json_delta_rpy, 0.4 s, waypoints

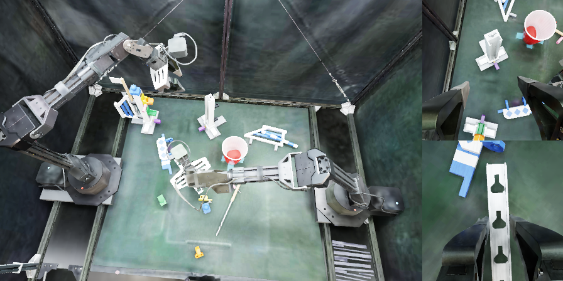R 58 124 49, 37 32 -87, 65 -76 0, 24. L 271 142 329, 13 -56 -82, -97 -23 0, 60. Camera -229 14 984, 42 2 -91, 8 -100 1

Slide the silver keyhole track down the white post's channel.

{"right": {"position": {"x": 9.5, "y": -12.9, "z": 154.7}, "rotation": {"roll": 1.1, "pitch": 10.8, "yaw": -11.3}, "grip": 0.00}, "left": {"position": {"x": -0.1, "y": 0.1, "z": -0.1}, "rotation": {"roll": 0.0, "pitch": 0.0, "yaw": 0.1}, "grip": 1.00}}
